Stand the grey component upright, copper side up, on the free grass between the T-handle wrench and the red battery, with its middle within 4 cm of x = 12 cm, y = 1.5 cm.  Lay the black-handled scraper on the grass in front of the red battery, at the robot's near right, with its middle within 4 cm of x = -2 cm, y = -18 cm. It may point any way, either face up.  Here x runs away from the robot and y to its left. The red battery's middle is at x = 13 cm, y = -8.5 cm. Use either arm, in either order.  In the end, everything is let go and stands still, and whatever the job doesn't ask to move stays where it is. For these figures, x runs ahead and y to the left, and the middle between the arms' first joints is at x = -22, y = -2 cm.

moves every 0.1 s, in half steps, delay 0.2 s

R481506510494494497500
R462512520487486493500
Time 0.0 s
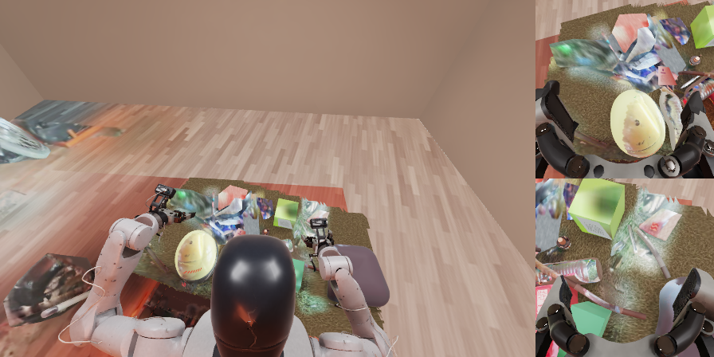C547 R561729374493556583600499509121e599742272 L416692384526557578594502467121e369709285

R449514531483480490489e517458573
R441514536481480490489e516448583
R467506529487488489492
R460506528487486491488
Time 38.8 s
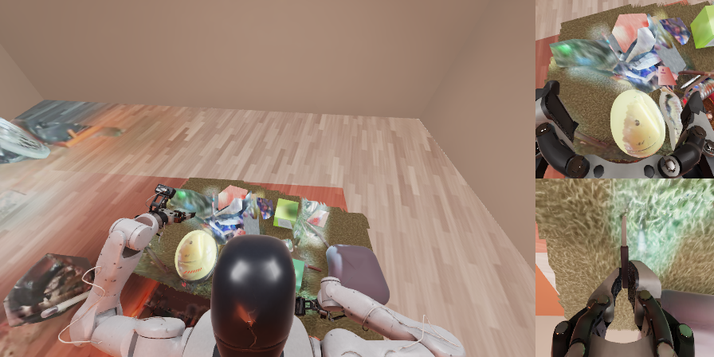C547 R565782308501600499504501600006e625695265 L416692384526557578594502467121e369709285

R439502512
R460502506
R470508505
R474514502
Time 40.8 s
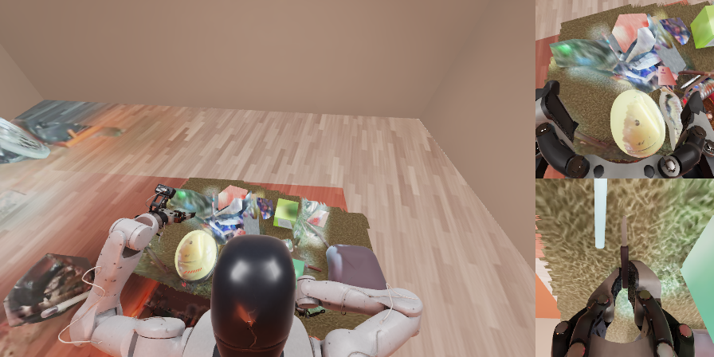C547 R544788311500600500502500600006e616703290 L416692384526557578594502467121e369709285

R500498500500500500520
R498484500500500500515
R498468500
R498446504e504466504
R498434504e505456506
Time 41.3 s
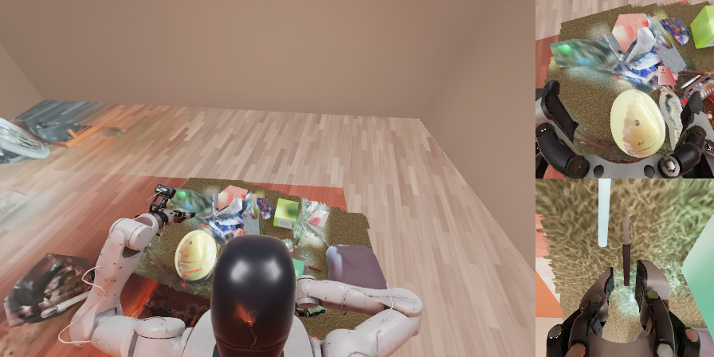C547 R544786310500600499502501600024e617702291 L416692384526557578594502467121e369709285

R501444508
R501458508
R501478506
R500492504
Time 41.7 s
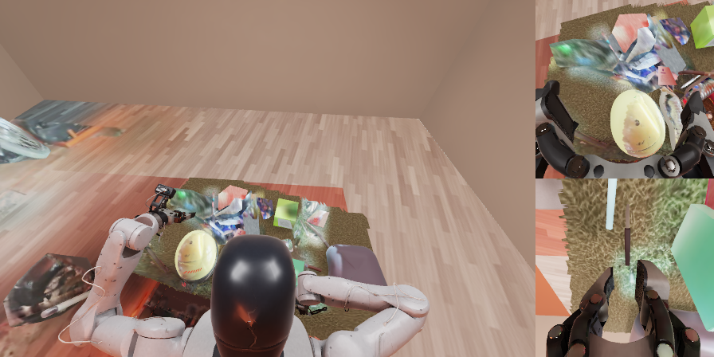C547 R544775310500600499502501600025e617696291 L416692384526557578594502467121e369709285

hold
hold
hold
hold
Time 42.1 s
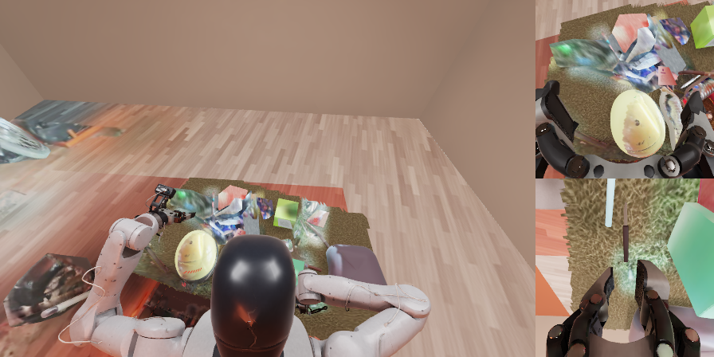C547 R543773311500600499502501600025e617695291 L416692384526557578594502467121e369709285

hold
hold
hold
hold
